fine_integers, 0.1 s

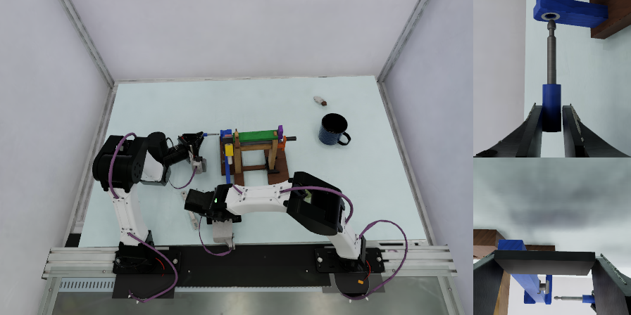R 209 76 32, 42 3 -91, -7 100 0, 56. L 425 157 58, 54 -82 -18, -34 -1 -94, 12. Camera -185 7 961, 50 2 -87, 0 -100 -3
20887,7589,3180,-943,27036,156,5577,42529,15709,5808,-9631,20744,-18817,1154

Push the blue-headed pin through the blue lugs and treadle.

20902,7611,3164,-935,27037,171,1524,42762,15582,5799,-9681,20596,-18776,0
